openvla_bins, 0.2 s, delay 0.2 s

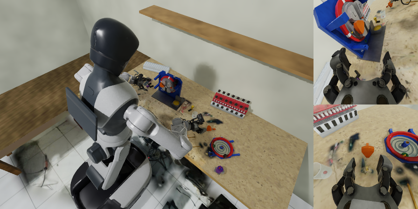R 390 189 1277, 93 10 35, 15 77 -62, 66. L -69 -181 1476, 96 28 0, -27 94 -21, 99. Camera 1164, 0 -63 -77

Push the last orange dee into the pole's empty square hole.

128 128 128 128 128 128 141 128 128 128 128 128 128 211
